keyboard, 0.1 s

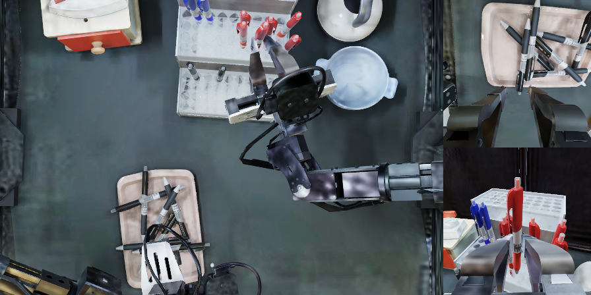R 61 612 161, -28 14 95, 96 2 28, 9. L -75 760 -189, 12 99 11, -18 -9 98, 26. Camera 852, 1 100 2, 100 -1 0

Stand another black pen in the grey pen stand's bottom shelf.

R> x9 L> d7 f3 w3 k1 j2
